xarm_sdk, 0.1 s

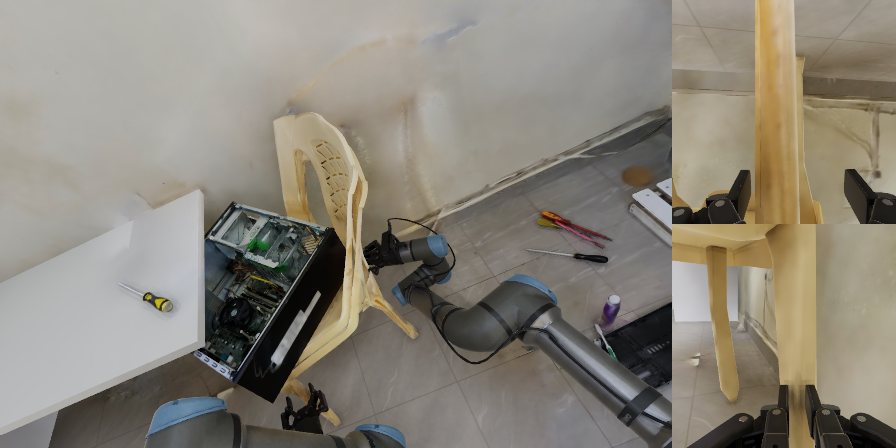R 798 280 274, 19 98 -11, 98 -18 8, 17. L 382 509 248, 91 34 -24, -36 93 -2, 76. Camera -2 -10 1349, 66 24 -71, -5 -93 -35
right.set_servo_cartesian([797.6, 279.6, 274.2, 142.6, -82.3, 116.6])
right.set_gripper_position(162)
left.set_servo_cartesian([381.9, 509.0, 247.6, -174.2, 76.0, -153.5])
left.set_gripper_position(738)

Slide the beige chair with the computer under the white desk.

right.set_servo_cartesian([797.3, 282.9, 277.2, 142.3, -82.3, 116.9])
right.set_gripper_position(156)
left.set_servo_cartesian([382.1, 515.2, 249.6, -175.1, 76.1, -154.3])
left.set_gripper_position(741)
